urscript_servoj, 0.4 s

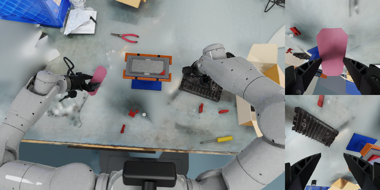R joints 47 -66 -72 -94 -28 -38 9, 511 -204 190, 27 7 -96, -24 97 0, 64. L joints 32 -9 -18 -98 106 -37 30, 457 280 128, 41 -54 -74, 59 77 -24, 70. Camera 99 18 1038, 31 2 -95, 5 -100 0
servoj([0.8270, -1.1434, -1.2534, -1.6334, -0.4890, -0.6663, 0.1590]) # right
rq_move(73) # right
servoj([0.5507, -0.1531, -0.3203, -1.7028, 1.8526, -0.6530, 0.5202]) # left
rq_move(57) # left

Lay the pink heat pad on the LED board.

servoj([0.6609, -1.0965, -1.3459, -1.6406, -0.1772, -0.3789, 0.3974]) # right
rq_move(74) # right
servoj([0.3147, -0.6032, -0.3937, -1.4011, 2.3950, -0.7950, 1.0203]) # left
rq_move(172) # left
